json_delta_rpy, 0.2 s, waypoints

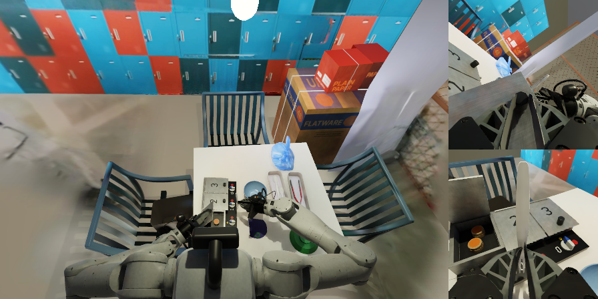R 393 -117 137, 39 76 -53, 89 -45 1, 9. L 335 40 165, 66 -75 2, -43 -36 82, 17. Camera -123 -10 1219, 62 -2 -78, -1 -100 2

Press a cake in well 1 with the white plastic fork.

{"right": {"position": {"x": 31.1, "y": -1.5, "z": -1.2}, "rotation": {"roll": -0.1, "pitch": 0.3, "yaw": 0.0}, "grip": 0.00}, "left": {"position": {"x": 0.4, "y": -9.9, "z": -4.1}, "rotation": {"roll": 6.2, "pitch": -0.4, "yaw": 0.0}, "grip": 0.00}}
